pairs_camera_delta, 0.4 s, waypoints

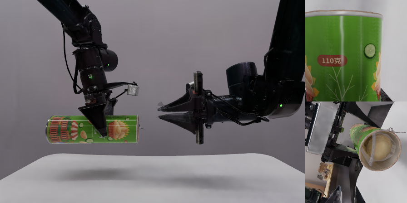R 25 26 425, -99 8 11, 12 91 40, 16. L -110 64 469, 26 96 3, 1 3 -100, 68. Camera 197, -1 -100 -4

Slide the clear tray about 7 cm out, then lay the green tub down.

R: position x=-39 y=+0 z=+9 rotation rx=-2.5 ry=-4.5 rz=+3.6 grip=-1 | L: position x=-21 y=-30 z=-24 rotation rx=-0.5 ry=+2.9 rz=-1.0 grip=-11
